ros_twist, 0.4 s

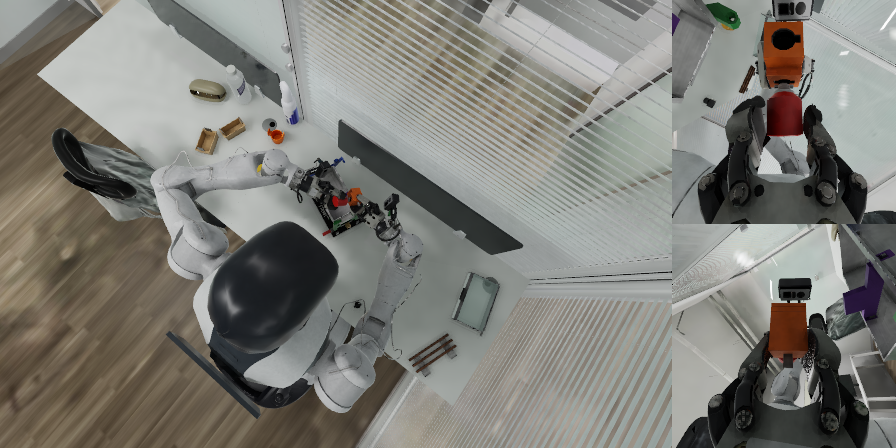R 437 46 264, 11 99 8, -43 12 -89, 39. L 392 87 292, 27 -92 -27, 44 -13 89, 41. Camera 139 -96 1312, 17 13 -98, 63 -77 1

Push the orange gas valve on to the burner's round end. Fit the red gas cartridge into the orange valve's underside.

right_twist: {linear: {x: 0.001, y: 0.000, z: -0.001}, angular: {x: 0.00, y: 0.01, z: 0.00}}
right_gripper: {position: 0.000}
left_twist: {linear: {x: 0.019, y: -0.012, z: -0.012}, angular: {x: 0.00, y: 0.00, z: 0.00}}
left_gripper: {position: 0.000}
